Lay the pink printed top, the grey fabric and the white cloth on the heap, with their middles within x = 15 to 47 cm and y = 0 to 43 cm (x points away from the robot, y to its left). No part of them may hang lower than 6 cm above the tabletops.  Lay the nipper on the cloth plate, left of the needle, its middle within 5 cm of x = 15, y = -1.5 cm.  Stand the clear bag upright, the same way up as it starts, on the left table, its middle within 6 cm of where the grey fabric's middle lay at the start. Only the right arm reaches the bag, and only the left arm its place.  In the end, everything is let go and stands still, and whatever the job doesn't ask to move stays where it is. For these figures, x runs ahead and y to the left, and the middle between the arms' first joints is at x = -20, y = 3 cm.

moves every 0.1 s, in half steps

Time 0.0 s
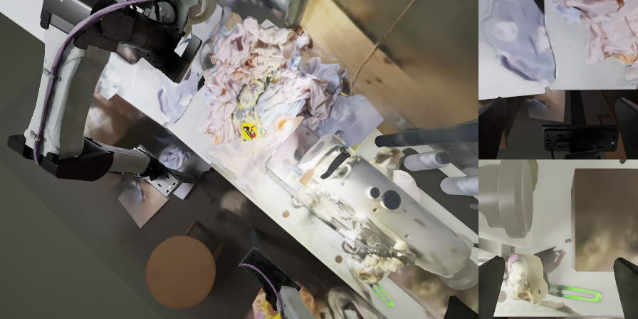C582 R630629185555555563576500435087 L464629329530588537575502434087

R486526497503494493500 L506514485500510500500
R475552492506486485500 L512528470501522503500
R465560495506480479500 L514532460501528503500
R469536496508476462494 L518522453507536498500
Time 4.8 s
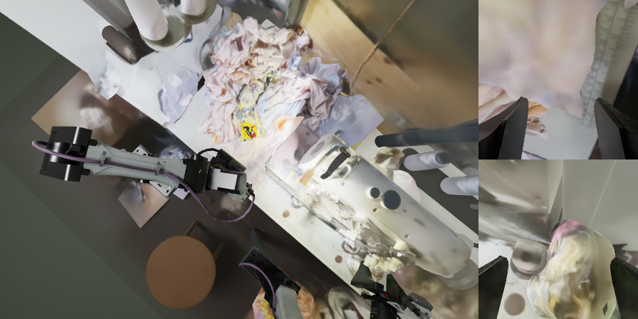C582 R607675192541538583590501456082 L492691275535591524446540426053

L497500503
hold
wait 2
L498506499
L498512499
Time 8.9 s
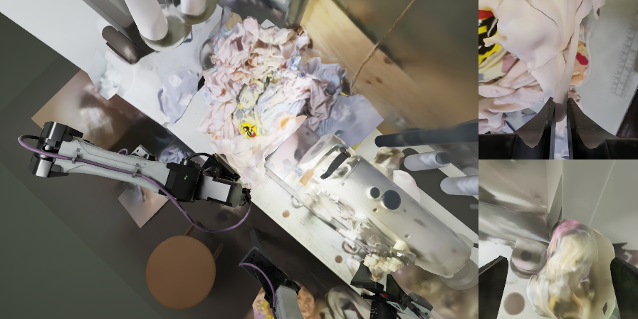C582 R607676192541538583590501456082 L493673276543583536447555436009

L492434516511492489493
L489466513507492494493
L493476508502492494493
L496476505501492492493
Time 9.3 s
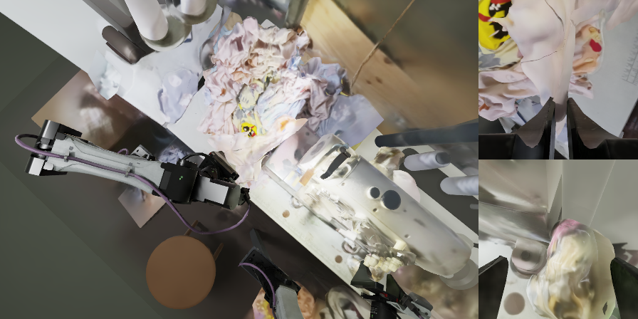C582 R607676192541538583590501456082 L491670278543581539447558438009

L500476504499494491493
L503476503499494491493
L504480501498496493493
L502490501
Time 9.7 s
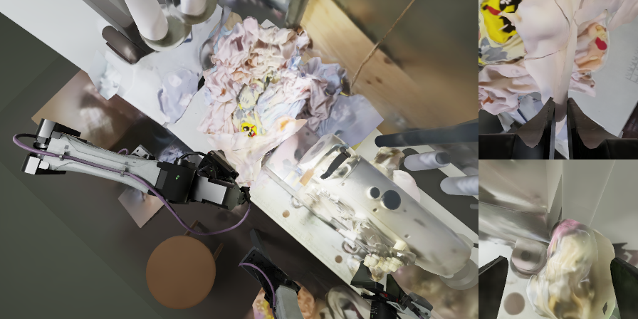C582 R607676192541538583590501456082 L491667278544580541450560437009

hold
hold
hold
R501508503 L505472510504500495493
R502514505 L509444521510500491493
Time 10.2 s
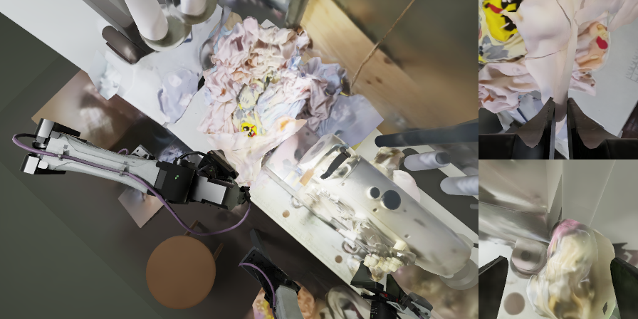C582 R607676192541538583590501456082 L491666278544580541451560437009

R502522507 L514418529516500487493
R502520505 L511434526514500491493
R507522503 L509438532517500494493
R509526506 L508436535520500497493
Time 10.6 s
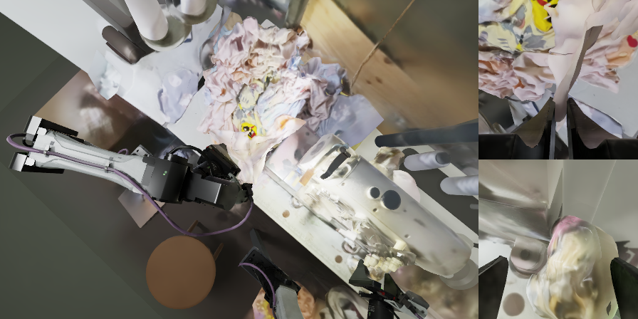C582 R607678192541538583589501455082 L494654281551573546458567439009

R508532507 L512422539523500496493
R506526507 L511438532519500497493
R508522507500498500494 L516442536520500497493
R508522507501498498494 L518444541522500500493
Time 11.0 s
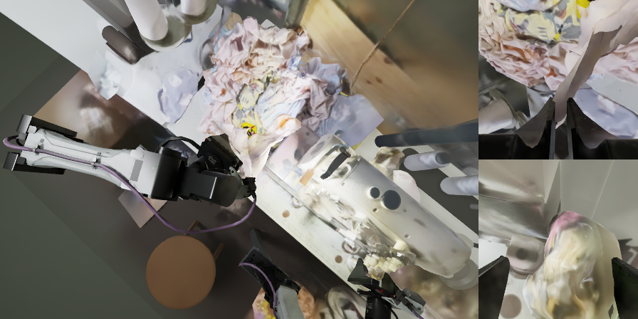C582 R608681192542538583589501455080 L496644285554567551462573443009

R506528511 L527430547523500496493
R504524512 L527446536520502499493
R506520511 L532452538522502500493
R509520510500498500495 L541450544522502498493
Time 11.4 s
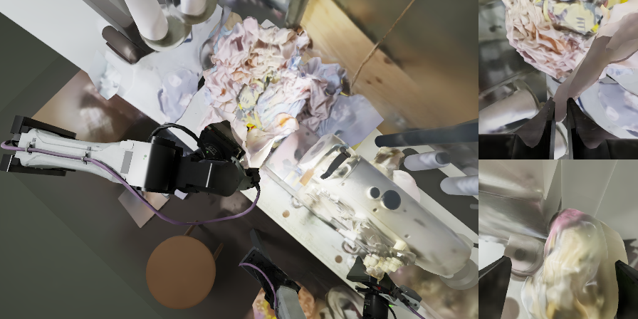C582 R608684193541537583589501455076 L497633292555561557465579450009

R506526511500498500495 L549438551524500494493
R505524510 L547446540520500493493
R503516508 L552446542521500491493
R506510507 L556446548523500492493
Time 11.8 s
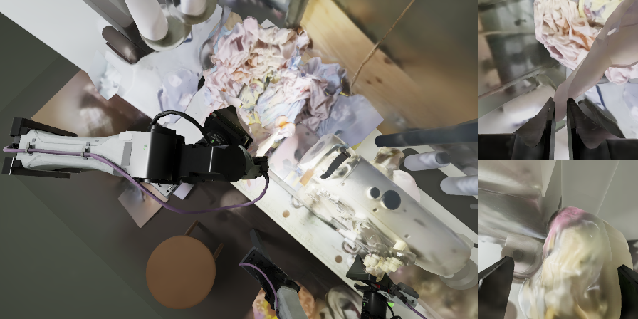C582 R608686194541537583589501455072 L501625298556554563468584456009

R504508506 L563438557524498488493
R502508507 L555448545520500488493
R500510506499500502460 L558448549521500489493
R500508504499500502460 L562448556524500488493
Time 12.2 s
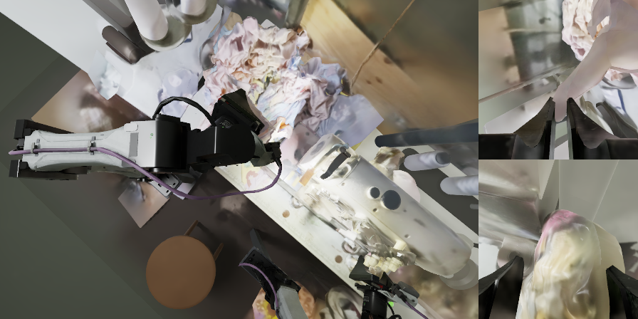C582 R609686194541537583589500455057 L506619304557548567472588461009

R499506504501500503460 L569444570527498487493
R497506503501500503460 L560456556521500489493
R497506503501500503460 L562458556519500490493
R495506502499498502460 L566462562516500493493
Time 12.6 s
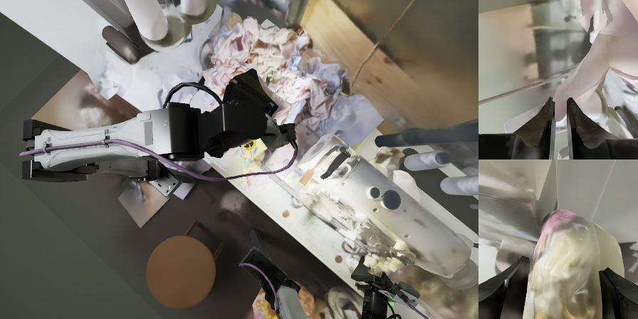C582 R609686194542537583589501455047 L513612314556538573478592468009

R495506502 L573464576516498493493
R495506502 L563476559512500496493
R495506502 L566486556512502496493
R495506502 L571488560511504494493
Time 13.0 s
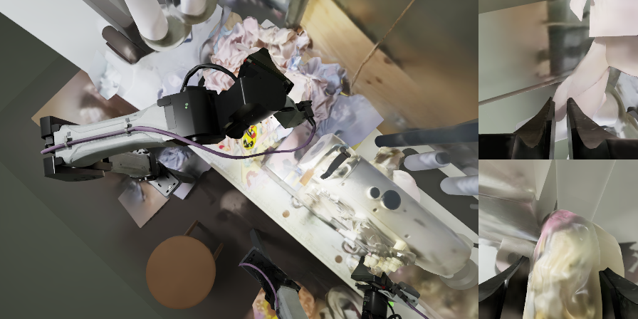C582 R609686194542537583589501455047 L518609323553535577480594471009

R495506502 L580486576512500492493
R495506502 L568488561509502493493
R493500497 L569494559510502491493
R488496493 L568498563513502490493
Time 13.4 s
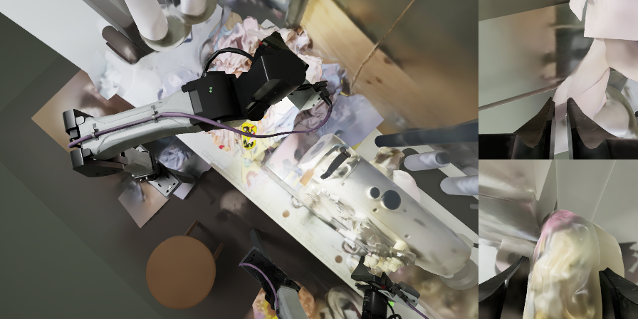C582 R609686194542537583589500455047 L525610333549532581482595473009

R485490488 L574500579513500488493
R486490486 L565502564510502491493
R481486484 L566512562507504492493
R478480479 L563518564503504493493
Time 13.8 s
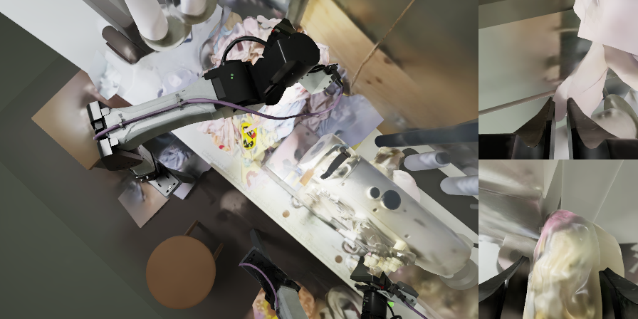C582 R608686194540537584590499457047 L531612343545530584483595475009

R478474474 L566526571500502494493
R477466472501498503490 L565544575497500497493
R478458470500494500490 L563560570496500499493
R479450470501492496490 L557568563494500498493
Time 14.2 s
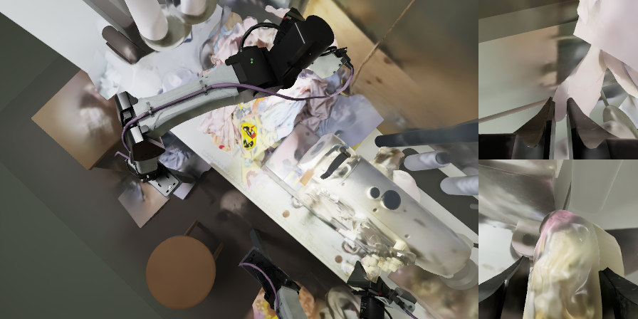C582 R604684190538539584591503458047 L536618354541532585483595473009

R479448470502492494490 L550576554494500500493
R473450475504492495490 L544572545493500497493
R475450477504492495490 L540566540493500495493
R482456486504494495490 L536546529495502491493
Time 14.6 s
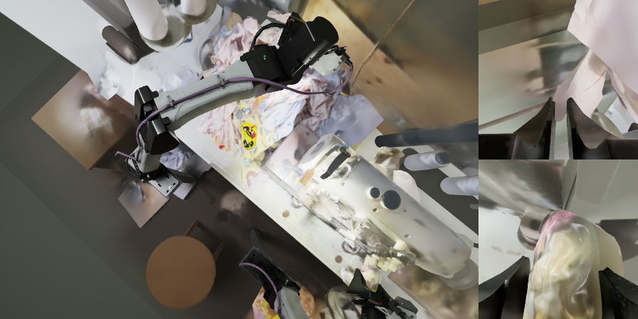C582 R602681187535540585592502461047 L539627359537536586481593469009

R490462492504496495490 L532544523497504492493
R495468496504498495490 L530542522496504494493
R501470492504502495490 L530546522496504494493
R504470491504502495490 L532550523496502494493
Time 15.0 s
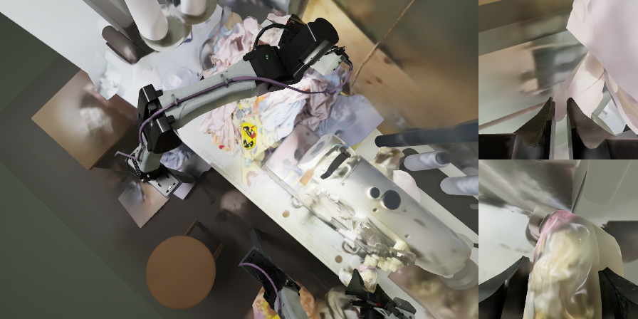C582 R600680187532540586593502464047 L540630360536537586482593467009

R506470491504504495490 L531550521496502494493
R505474493504502495490 L531546521496504494493
R501480498 L528542522496502494493
R501484503 L526542521496502494493
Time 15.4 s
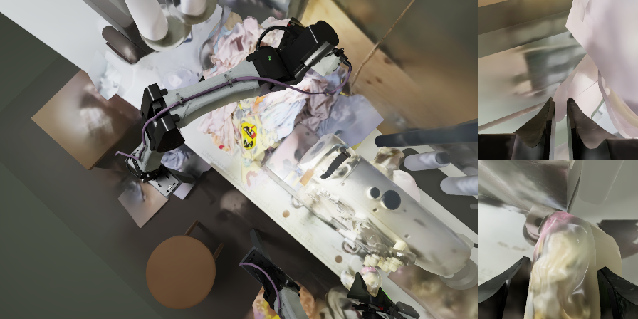C582 R600678185533539586593501463045 L540634361535539585482592465009

R501488503505502498460 L527540519498504495493
R503492503503502497460 L525534518498504495493
R502494501503502497460 L524530516498504495493
R502496501 L526530517498504495493
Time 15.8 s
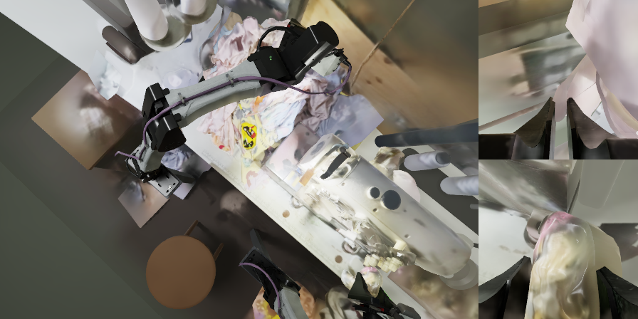C582 R600677186534538586593502463045 L540635361534539585482592465009

L526530517498504495493
L526528517500504496493
L522522515500504496493
L516508508500504494493
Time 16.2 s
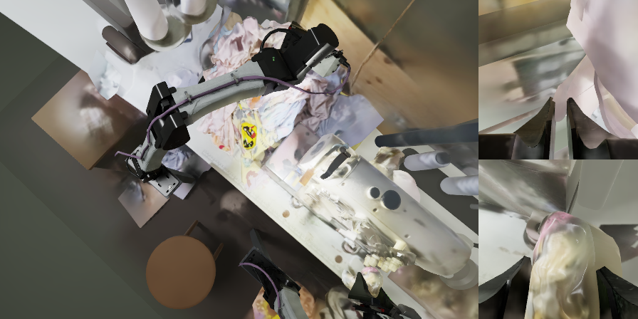C582 R601677186534537586593502463045 L542639363535541584481591464009

L509494504502504494493
L506490500502502494493
L502494501
hold
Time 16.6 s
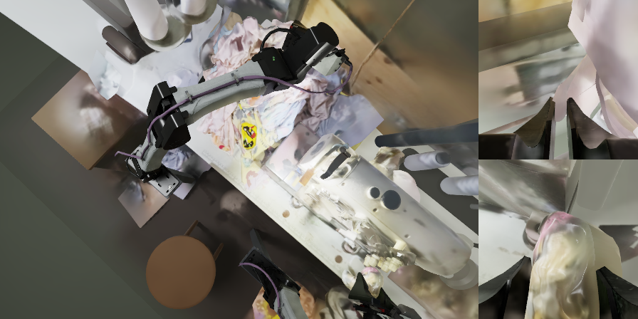C582 R601676186535537586593501463044 L544638363537539584484592464009

hold
hold
hold
hold
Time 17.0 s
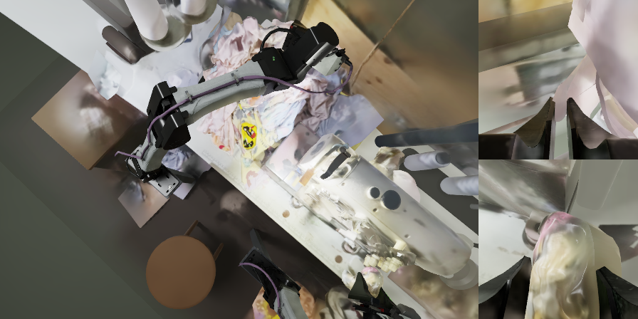C582 R601677186535537586593501462044 L544638363537539584484592464009

hold
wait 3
R474498518497494503490 L498500499499500502540
R448494533496490505490 L498500499499500502540
R428492547494486509490 L498502499499500502534
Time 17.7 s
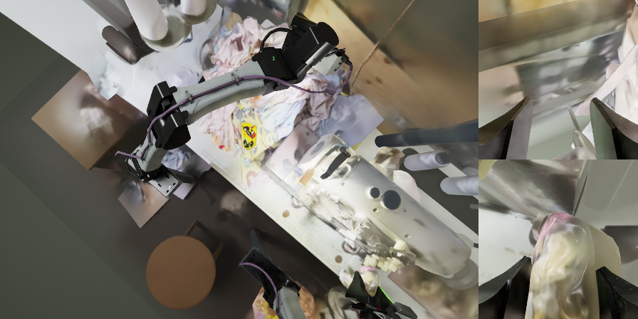C582 R597676188535537586593500463044 L544638363537539584484592464048

R440496537496486511490 L499500497499500502506
R434502541495484513490 L499500497
R426506542492482516490
R409504552492478516490
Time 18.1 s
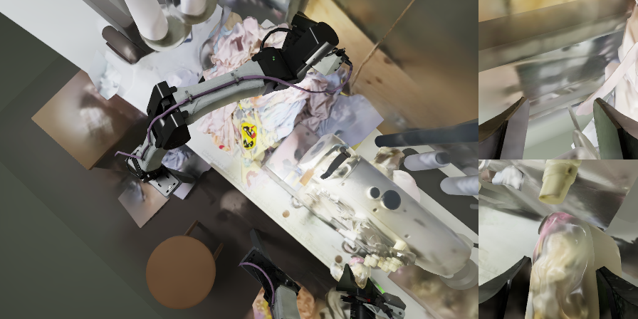C582 R589674194529538588595501468044 L544638363537539584484592464051

R430502537490482513490
R430506537492484516490 L493486484
R424510541491482518490 L487470473
R410508553490480520490 L483454461
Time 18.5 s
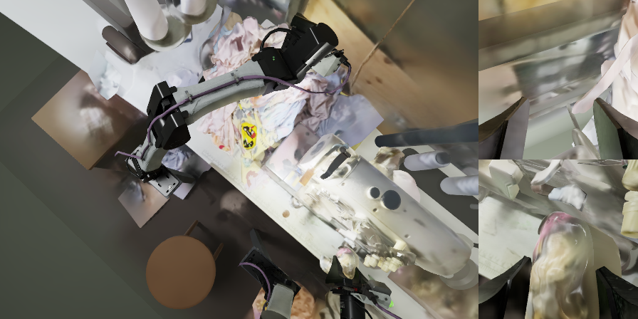C582 R579673201521540589597501477044 L543639363536541584482591463051

R430506537491486518490 L481450467
R432508536491484518490 L477434459504498495500
R431512539491482518490 L473428453505498493500
R419514552489476517490 L469426449505496493500
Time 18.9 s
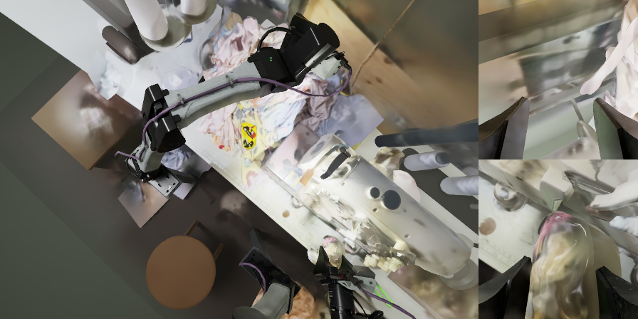C582 R569672209510542590599504487044 L541634358537541583481591464051

R444512534489486513490 L474442457503496493500
R455512532488488508490 L458452453497494492500
R457514539488486508490 L446460446490494494500
R455514543487484506490 L438462444488494493500
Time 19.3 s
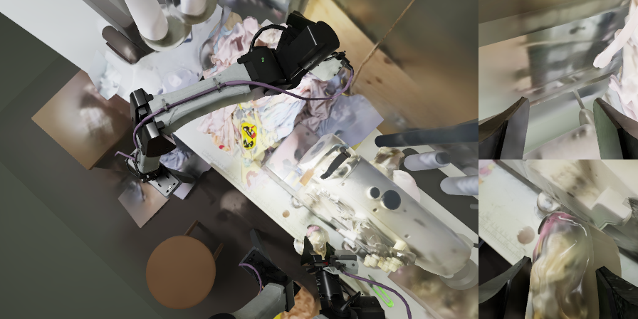C582 R559672216500543590600506497044 L538627354538541583483591463051

R463512539488490502490 L428468437484494492500
R477510536488498502490 L419482438478494491500
R481510538489502500490 L415494437473496492500
R498506527492506499490 L438504450477498493500
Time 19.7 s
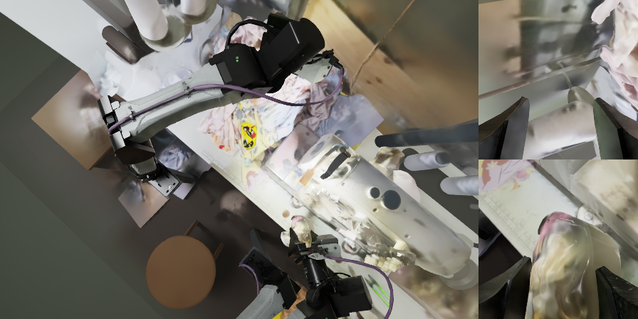C582 R548673223487546588599509510044 L525620345538545581490589455051

R504506527493512495490 L439510448477500493500
R504504534494514493490 L435514446473500492500
R495504541495512491490 L423516440471500491500
R510496534497514490490 L439508452476498490500
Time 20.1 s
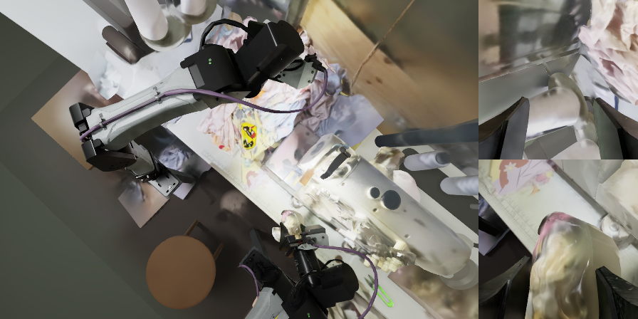C582 R541675227483548586598511513044 L516619339540552576493584446051

R521492534500524489490 L437512454477498489500
R522492537503530488490 L432524454472498489500
R509494542504530484490 L421536450468498489500
R522486537506530485490 L436526460473498492500
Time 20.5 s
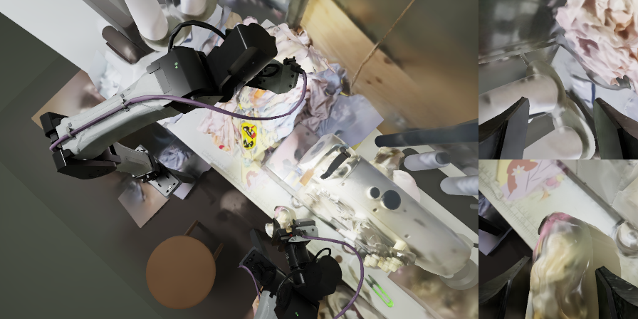C582 R536676230484550585599511512044 L505620333542558570498578437051

R528480543510538485490 L437530462477488489500
R525480551510544485490 L436542462475478488500
R517478550513538484490 L440550466475478492500
R516470558517544485490 L433550467476472490500
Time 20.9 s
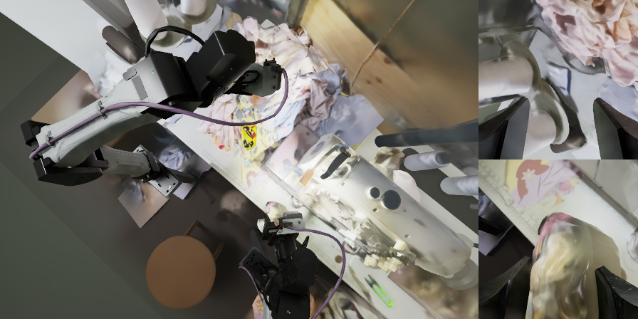C582 R530678233490552585599509507044 L497624328539562568507571430051

R521466566521552485490 L428554470475468486500
R520468564521548485490 L432552471478470489500
R514466568522552487490 L431556473479470487500
R512460573527556487490 L431560473477468487500
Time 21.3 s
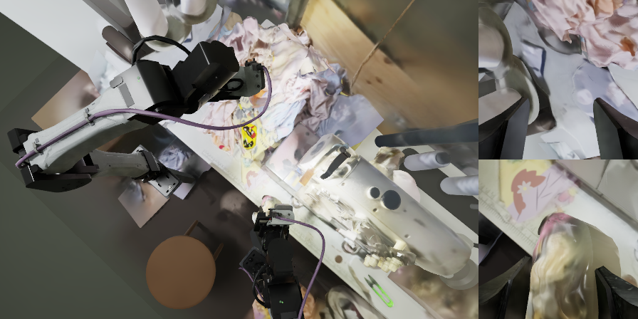C582 R526681238501555584600503497043 L487631325534567567521564426051

R506454573529552488490 L434560476479470487500
R495444584534554490490 L440558478479470487500
R489432594540558492490 L443560475479470487500
R476422604545558494490 L443562475477470487500
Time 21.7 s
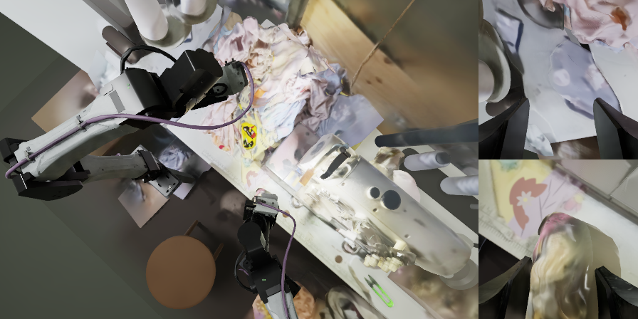C582 R520685245516556581599495484043 L477638323527570565535556425051

R472428609545560496490 L443566475477470487500
R475438608544562498490 L445566476477470487500
R479446603542560497490 L451564476477472487500
R482460600540558496490 L454568480479470487500
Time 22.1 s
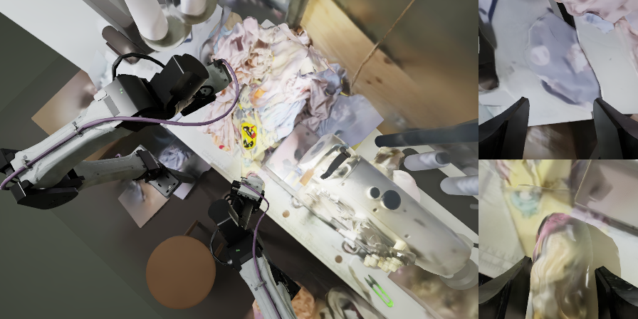C582 R513685257533551579593493465043 L468647321521575562549547427051

R486474596536558497490 L454572480479470487500
R491482589532554495490 L460570482481472488500
R498486559526540493490 L466574489487472489500
R511490528519528490490 L471578493494472489500
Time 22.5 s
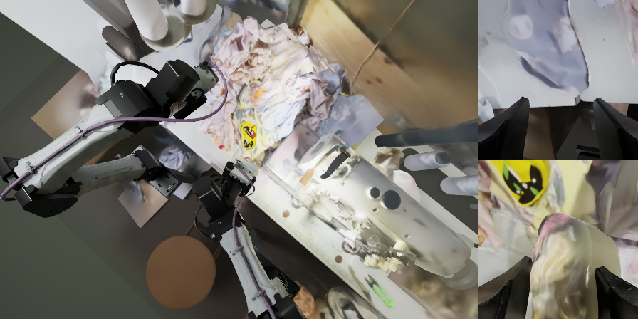C582 R509685269546545576586500448043 L460658318514580558560540431051

R518494509513520488490 L469586496495472491500
R517494507512516485490 L480560501499478491500
R515498506510514485490 L486558508501476492500
R515502506508514484490 L489566513503474493500
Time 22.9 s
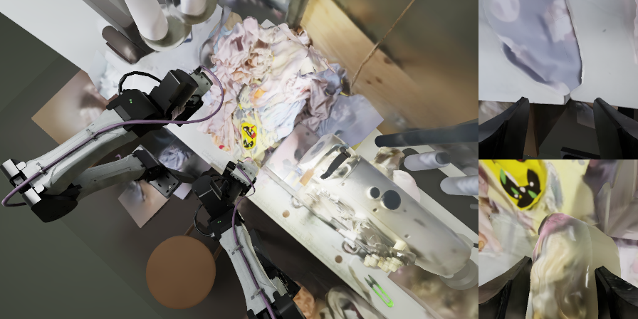C582 R509685270548544576584501446043 L456669318509582557568537436051

R515506506508512484490 L482580514502470494500
R513508505508512484490 L484564513503474497500
R514508503506510485490 L487554516503476497500
R513508501504510484490 L489548517505478498500
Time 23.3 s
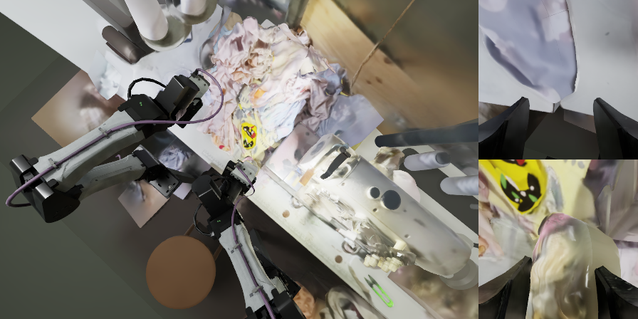C582 R509685270549543576583502445043 L454678318505583556574535442051

R513508501504510484490 L486550514504478501500
R513506501504510484490 L486546509502480501500
R513506501504510484490 L486538509504482501500
R513506499501508486490 L486534509504484501500
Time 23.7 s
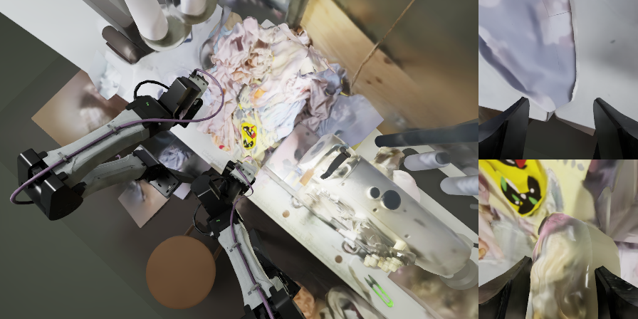C582 R509685271551541576583502444043 L453684320501583556578534448051

R513506499501508487490 L485532505503486503500
R512506496500506489490 L485530505501488503500
R512506496498504488490 L484530502501488503500
R512506496498504488490 L483530504501488503500
